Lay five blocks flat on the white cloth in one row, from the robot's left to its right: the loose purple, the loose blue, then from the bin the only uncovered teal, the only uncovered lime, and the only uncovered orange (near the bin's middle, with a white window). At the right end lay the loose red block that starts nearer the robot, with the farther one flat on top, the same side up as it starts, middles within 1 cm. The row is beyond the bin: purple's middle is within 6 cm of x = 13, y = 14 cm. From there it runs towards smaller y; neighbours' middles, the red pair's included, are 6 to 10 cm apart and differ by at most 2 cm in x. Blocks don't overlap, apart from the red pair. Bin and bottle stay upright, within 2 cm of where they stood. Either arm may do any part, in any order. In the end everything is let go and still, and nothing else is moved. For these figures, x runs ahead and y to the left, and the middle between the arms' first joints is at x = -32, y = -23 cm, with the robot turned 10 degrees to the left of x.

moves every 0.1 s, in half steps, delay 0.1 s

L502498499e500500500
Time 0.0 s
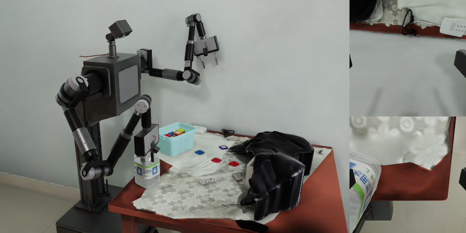C520 R472675580502600501464501407082e425675572 L556601766529595490410531530082e520610739

R501498504 L508494499504506499500e503498501
R501498504 L517488494510512498500e503496501
L525484487514516497500e503494501
L533480480518522498500e503492503
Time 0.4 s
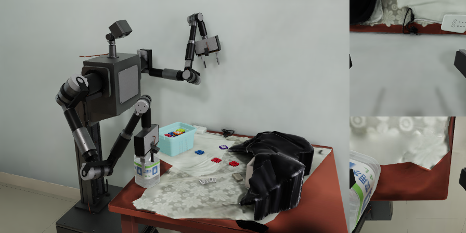C520 R471675579501600501464501407082e425675572 L559600764529596493412529538082e520609739

L539478473523528498500e503490503
L545476467525532497500e503488503
L551476458526536497500e503486503
L554480449527540499500e503484503
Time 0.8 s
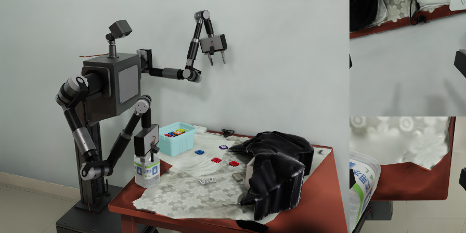C520 R471675580501600501464501407082e425675572 L568595756530595503425522562082e521607739

L553486440529542502500e505482502
L552492432529546504500e506482504
L549502425530548506500e506482504
L548514421529548509500e504480505
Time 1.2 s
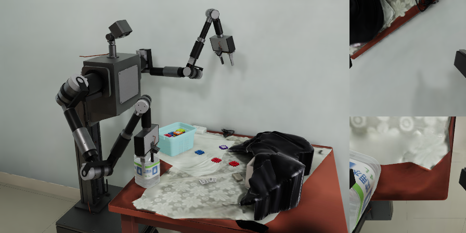C520 R471675580501600501464501407082e425675572 L580594741531594513451504587082e521604740

L542526421527548511500e504480505
L535540419524548515500e504480505
L528552424523544517500e504478505
L519564429521542522500e504476505
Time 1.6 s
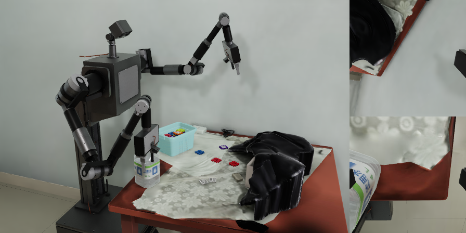C520 R471675580501600501464501407082e425675572 L588601722529594520488483598082e522600740

L511574436518542526500e504476505
L502586446517538528500e504478505
L493594458513532529500e505480507
L483596472509528531500e505482507
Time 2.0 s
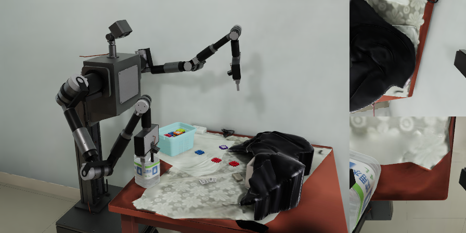C520 R471675580501600501464501407082e425675572 L589620708517595525523472593082e522595741

L476596481507524531500e504480505
L469592492505518532500e502476506
L466586500501514532500e505476507
L462582507501510532500e505480507
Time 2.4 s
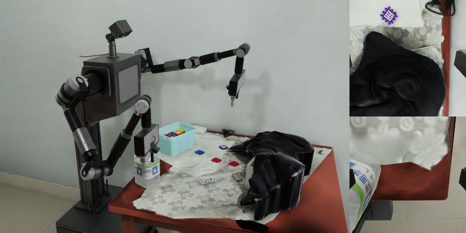C520 R471675580501600501464501407082e425675572 L584641704498596528544476586082e523591742

L458576507496508531500e503484503
L460566514498502529500e499482498
L464556519498500524500e495480493
L471546525499498520500e497480499
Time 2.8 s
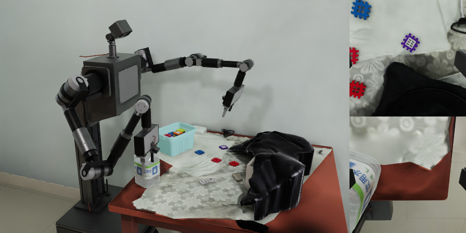C520 R471675580501600501464501407082e425675572 L574658705477594525553490584082e524588743

L471538519498496518500e501490502
L476530515498496513500e501492504
L481524513498496511500e501490504
L489514510496496508500e501492504
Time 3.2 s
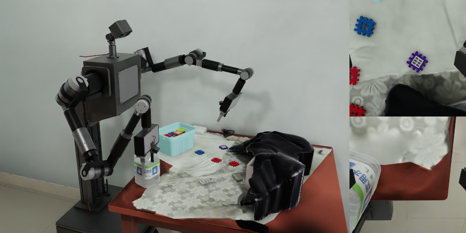C520 R471675580501600501464501407082e425675572 L567666708465591524551498586082e523585743

L497506510e501490504
L499498504e501496502
L503496503
L503496503
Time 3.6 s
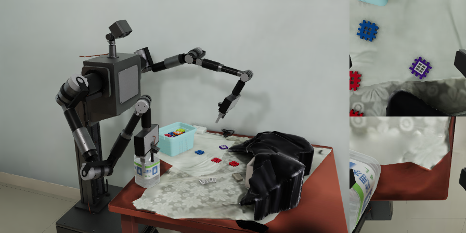C520 R471675580501600501464501407082e425675572 L566668709462590522550500586082e523584743

L503496503
L505496502e503508501
Le503510501
hold
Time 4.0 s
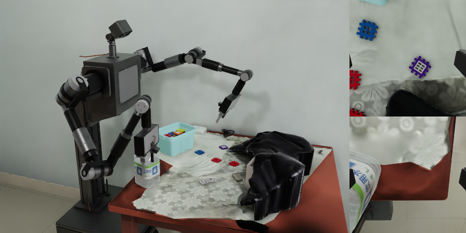C520 R471675580501600501464501407082e425675572 L566668709463590522550500586082e523583744

hold
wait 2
L502504499e503506501
L506516500496506499500e501502502
L512534498490512497500e499490503
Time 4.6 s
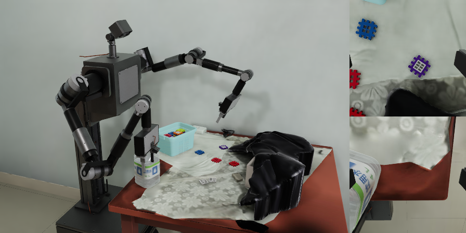C520 R471675580501600501464501407082e425675572 L567669709463591522551500586082e524583744

L518546498485514495500e497480503
L519554500482518492500e495472504
L520560503483520489500e495468504
L517562505483524487500e496470506
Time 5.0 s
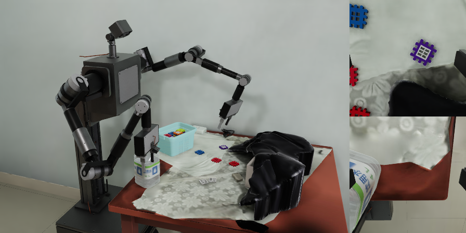C520 R471675580501600501464501407082e425675572 L571680709471595515562507578082e523580744

L517564507482526485500e494466506
L511560513484526486500e494470506
L507556514486526484500e494468506
L504550516488526483500e492468507
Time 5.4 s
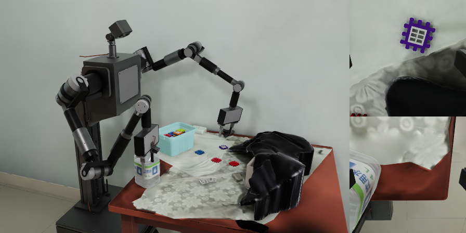C520 R471675580501600501464501407082e425675572 L575694711485599507578508562082e522574746

L502540516490524484500e493474505
L496534518493520488500e493476505
L495524517496518489500e495480504
L496516512497514491500e495484504
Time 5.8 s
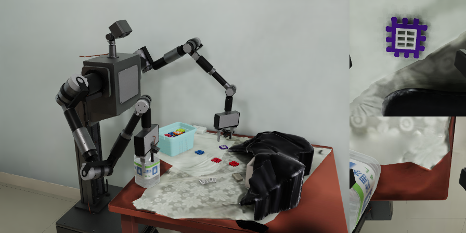C520 R471675580501600501464501407082e425675572 L575703714497600501588502547082e521568747

L495510508499506496500e499492503
L499502503e500498500
hold
hold
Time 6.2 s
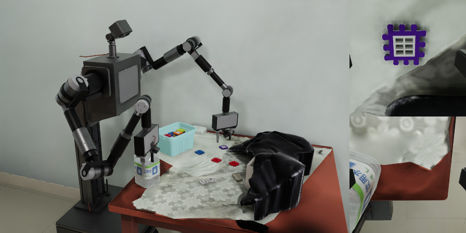C520 R471675580501600501464501407082e425675572 L574705716500600500590500543082e520567747

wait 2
L502512499500500500483
L501524497499502498483
L499518498500502500495
L500516500
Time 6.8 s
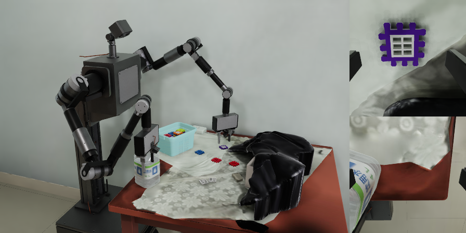C520 R471675580501600501464501407082e425675572 L575707715500600500591500542066e521568747

L502524499e517518513
L498528501e518518515
L498528501
L499516498
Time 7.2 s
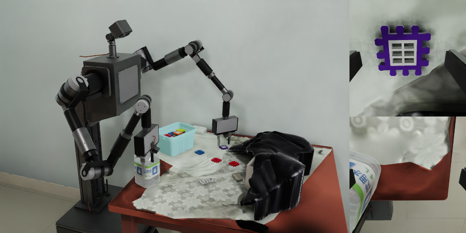C520 R471675580501600501464501407082e425675572 L575712715500600500591500542066e523572749

L498512501
L500514500
L500512500
L500508500e512504515
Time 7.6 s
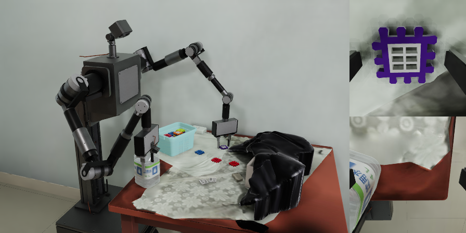C520 R471675580501600501464501407082e425675572 L574715715499600500591501542066e524574749

L500504500500500500470e510502516
L499502498500498500470
L498500501500498500492
L500500500500500500494
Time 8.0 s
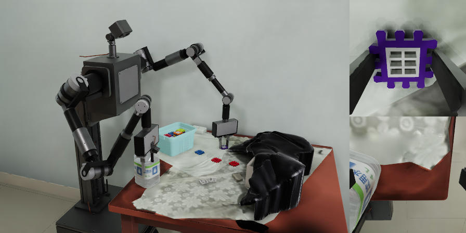C520 R471675580501600501464501407082e425675572 L575716715500600500591500542043e525575750

L502500499499500498494
L499500498500500500494
L499482503500500500504
L500464506
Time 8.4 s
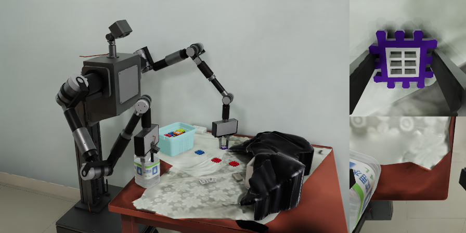C520 R471675580501600501464501407082e425675572 L575715715500600500590500543043e525574750

L495458510
L497458514
L499476509e502480518
L503492501e507496512
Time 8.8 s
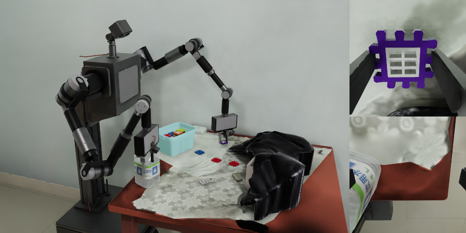C520 R471675580501600501464501407082e425675572 L574707717501600500590499543043e524567752

hold
hold
hold
L492504507501490502500e497498497
L474510528499466503500e488486490
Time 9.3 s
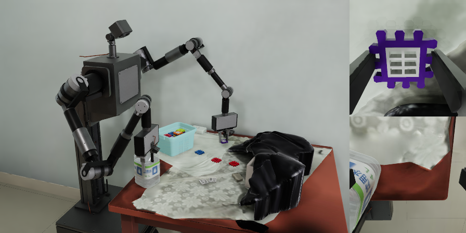C520 R471675580501600501464501407082e425675572 L574707718500600500590500544043e524566753

L460512555499442503500e477470485
L457508575501428502500e472466482
L468502577504432499500e473468484
L478498557504454499500e481480490
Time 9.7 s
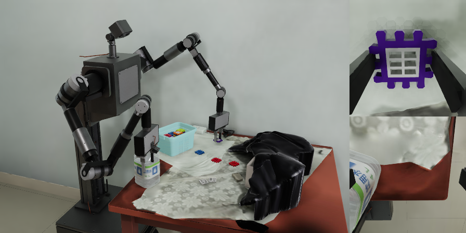C520 R471675580501600501464501407082e425675572 L566709730499600499562501579043e520561751

L491498522502484499500e492492496
L501498504
hold
hold
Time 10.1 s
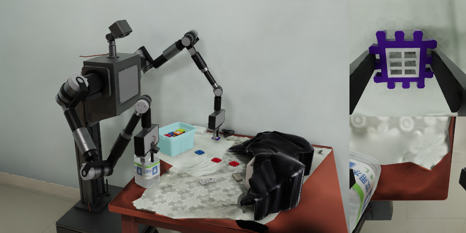C520 R471675580501600501464501407082e425675572 L565709735500600501550500587043e518559750

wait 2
L500510500
L500518500
L498520501
L500520500498498501500e516512515
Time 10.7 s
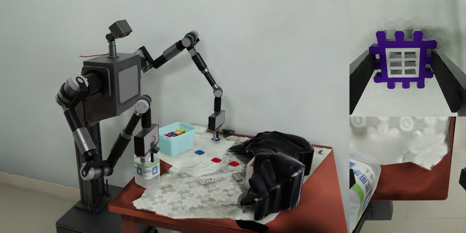C520 R471675580501600501464501407082e425675572 L565711735500600501550499587043e519561750

L500518500e517510517
L498516501
L498512501
L500508500
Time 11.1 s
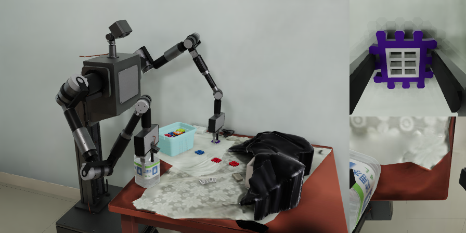C520 R471675580501600501464501407082e425675572 L565715735500600500549500587043e522563752

L500504500500500500514
L500500500500500500514
L500500500
hold
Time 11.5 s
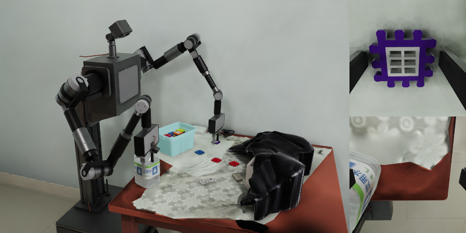C520 R471675580501600501464501407082e425675572 L565715735500600500549500587056e522563751

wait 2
L501482497
L501464496
L505444485500500500509e484460510
L509430478501500497509e480454509
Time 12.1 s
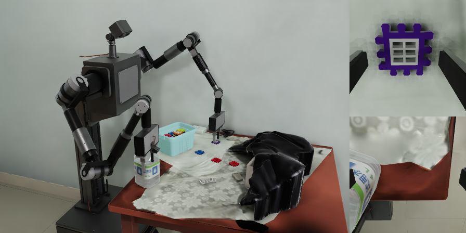C520 R471675580501600501464501407082e425675572 L565710734499600500549500587059e520560752

L509426473
L510426475
L508458487
L503488497
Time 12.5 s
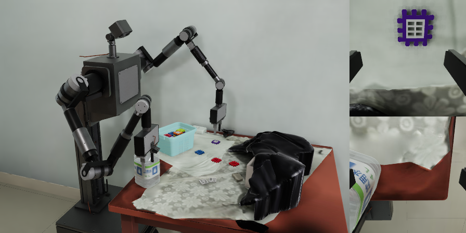C520 R471675580501600501464501407082e425675572 L566696729500600500549500587065e515552752

L500500500
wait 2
L490506489501504504500e504506501
L463518462503512508500e507516495
L433530433505520513500e511528490
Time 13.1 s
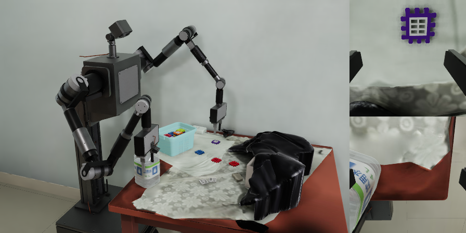C520 R471675580501600501464501407082e425675572 L565696727499600501551499586065e515552752

L413534412507524514500e514540486
L408532404507528512500e515546484
L412524404506526511500e514548484
L429516415504520505500e512546487
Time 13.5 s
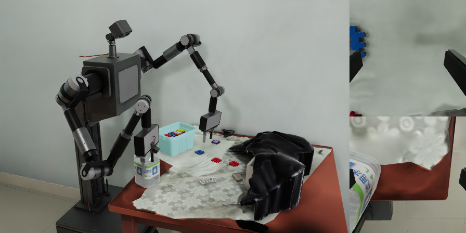C520 R471675580501600501464501407082e425675572 L547702710490599508566500575065e518560749

L448508432501514502500e510536492
L470502458501508502500e507522495
L488502483e503510497
L497502497
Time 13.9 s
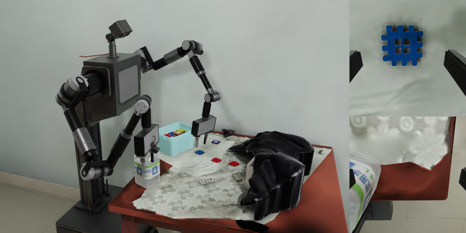C520 R471675580501600501464501407082e425675572 L538704698489599511573500569065e520567748

hold
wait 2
L500512500
L502524499
L500518500
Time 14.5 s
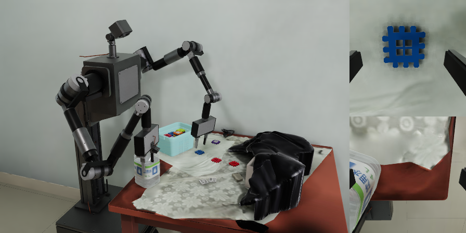C520 R471675580501600501464501407082e425675572 L537705698489599511573500569065e520568747

L498516501
L499524503499500498500e516522509
L499518503e517518513
L496516499
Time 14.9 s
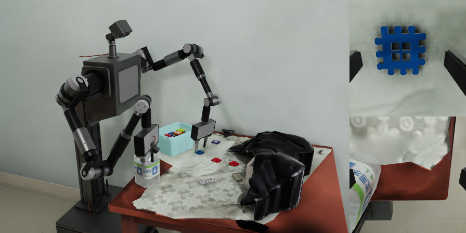C520 R471675580501600501464501407082e425675572 L537710698490599511573499568065e522572747

L496524501
L499518503
L499510503
L498512501e512518510
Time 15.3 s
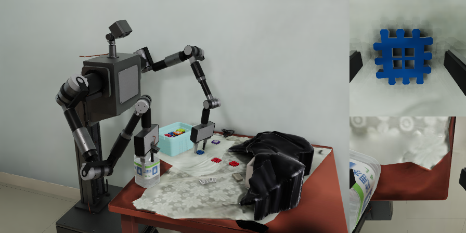C520 R471675580501600501464501407082e425675572 L537713698490599511573500569065e523575748

L498512501e515518512
L497508499
L500504500500500500471
L500500500500500500471
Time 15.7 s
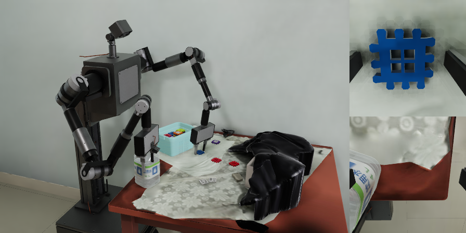C520 R471675580501600501464501407082e425675572 L537715698490599511573500569055e524577749

L500500500500500500491
L500500500500500500494
L500500500500500500494
L500500500500500500494
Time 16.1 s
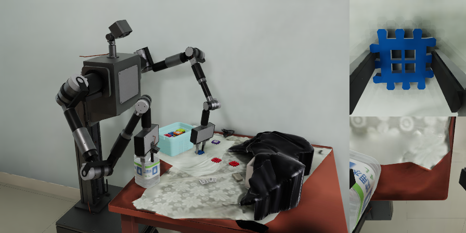C520 R471675580501600501464501407082e425675572 L537715698490599511573500568043e524577749

L500482500500500500504
L501464497
L522444484500500500490
L540430471e504488511
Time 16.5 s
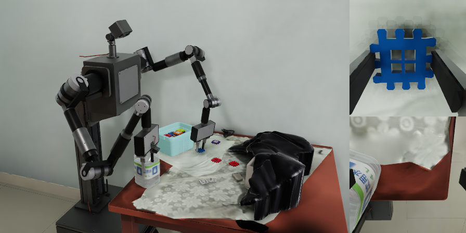C520 R471675580501600501464501407082e425675572 L538710698490599511573499568043e524574750

L527458482499500498504e506496511
L504492494
L498500501501500502490
hold
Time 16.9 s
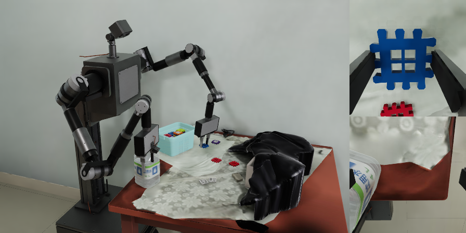C520 R471675580501600501464501407082e425675572 L542703695491599511573499569043e525573751

L502500499500500500504
hold
L500500500500500500490
L500504506e498496501
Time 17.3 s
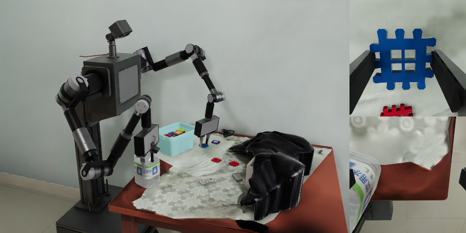C520 R471675580501600501464501407082e425675572 L542703695490599511573499569043e525573751

L503512525501494504504e494492496
L508520546502488506500e491486493
L521522563503484503500e488482490
L535520574503478501500e485480488
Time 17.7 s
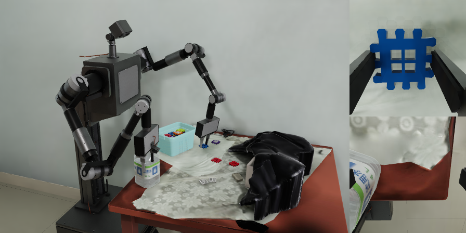C520 R471675580501600501464501407082e425675572 L543706701486598511568501573043e523571750

L549514578502474499500e486480490
L555508576501474496500e488482491
L551502560500478494500e489484493
L536498540501486496500e494492496
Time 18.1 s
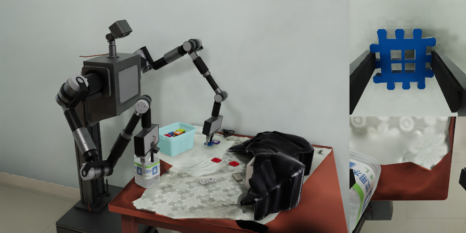C520 R471675580501600501464501407082e425675572 L553709716486599508554501584043e521567748

L517498517e497496499
L503498503
hold
hold
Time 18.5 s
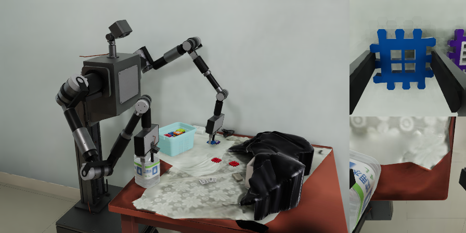C520 R471675580501600501464501407082e425675572 L556709720487599508550500586043e520566748

hold
L500510500
L499518498
L499520498
L500520500e515516512
L501518502e518514515
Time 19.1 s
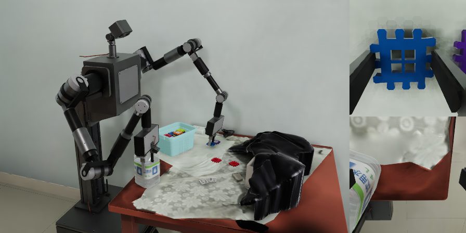C520 R471675580501600501464501407082e425675572 L556712720487599508551500586043e521568748

L500516500
L499512498
L498508501
L500502500500500500514
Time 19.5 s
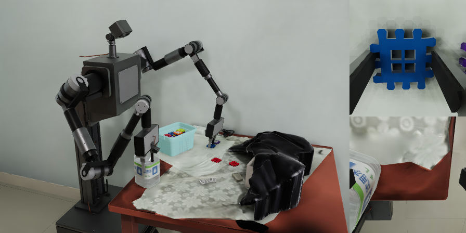C520 R471675580501600501464501407082e425675572 L556715719487599508551500586043e523571749

L500500500500500500514e508502510
Le508502510
hold
hold
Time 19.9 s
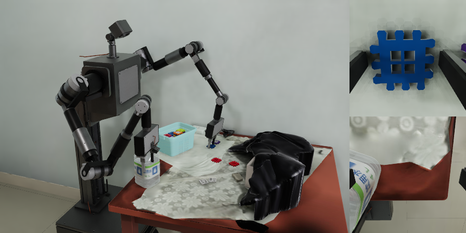C520 R471675580501600501464501407082e425675572 L556715720487599508551500586056e524571750

hold
L500482500
L500464500
L502444499500500500509
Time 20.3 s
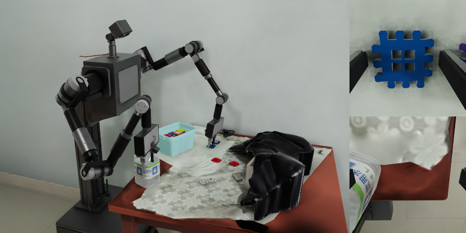C520 R471675580501600501464501407082e425675572 L556713719487599508551500586056e523569750

L502430499500498500509
L480420497
L456416497e469420526
L443416495e463420528
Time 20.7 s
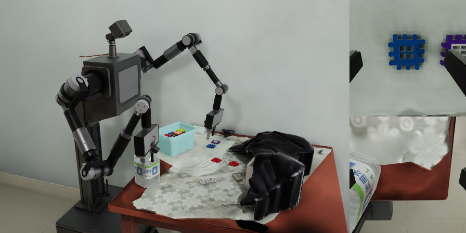C520 R471675580501600501464501407082e425675572 L552698720487599508550500587065e518557753

L437418495
L437422495
L438420495
L437422495
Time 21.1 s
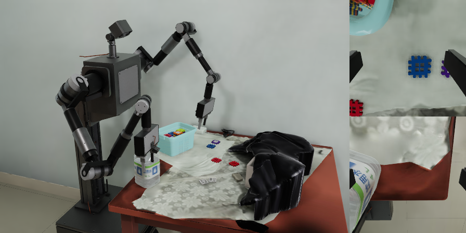C520 R471675580501600501464501407082e425675572 L539681719487599508550500587065e509541758

L437420495e448436534
L467454497e475464526
L492488496
hold
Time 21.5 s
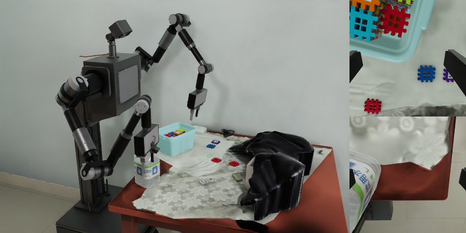C520 R471675580501600501464501407082e425675572 L528669718487599508550500587065e500531762

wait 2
L494510496499506496500e501502497
L475532484498516490500e501508491
L451552465495526487500e503514484
L432558452491532486500e506518481
